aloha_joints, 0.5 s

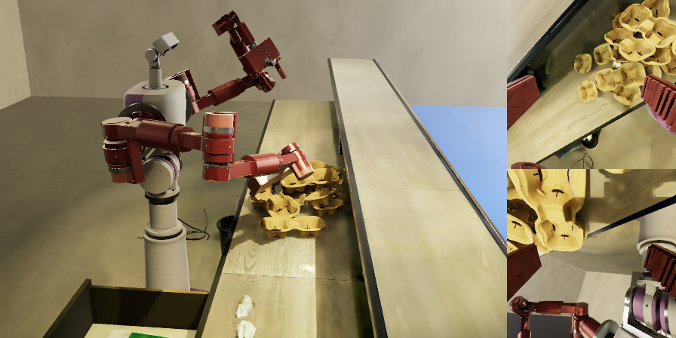R joints 5 57 -13 -93 139 58 84, 376 -75 161, -31 66 -68, -73 -62 -28, 92. L joints -20 51 -45 -117 -97 127 -37, 383 375 436, 55 -1 -83, -53 -78 -34, 92. Camera 515 -1777 851, -10 93 -34, 99 10 0
[-0.345, 0.883, -0.790, -2.040, -1.701, 2.212, -0.653, 1.00, 0.084, 0.999, -0.232, -1.619, 2.430, 1.010, 1.467, 1.00]

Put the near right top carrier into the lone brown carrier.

[-0.345, 0.880, -0.791, -2.037, -1.698, 2.213, -0.647, 1.00, -0.097, 1.205, -0.205, -1.407, 2.422, 0.874, 1.460, 1.00]
